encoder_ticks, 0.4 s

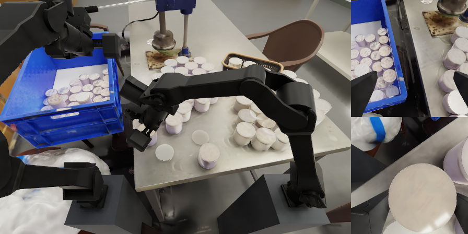R joints 67 123 98 -44 2 4, 197 154 60, 16 32 -93, 89 -45 0, 62. L joints 0 71 73 -44 -1 0, 353 301 270, 75 1 -67, 1 -100 -1, 86. Camera -139 55 552, 63 0 -77, 0 -100 -1
2809,3445,3161,1547,2066,2089,62,2046,2851,2876,1547,2038,2047,86

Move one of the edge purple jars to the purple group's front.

2810,3447,3140,1575,2067,2090,58,2046,2851,2876,1547,2038,2047,86
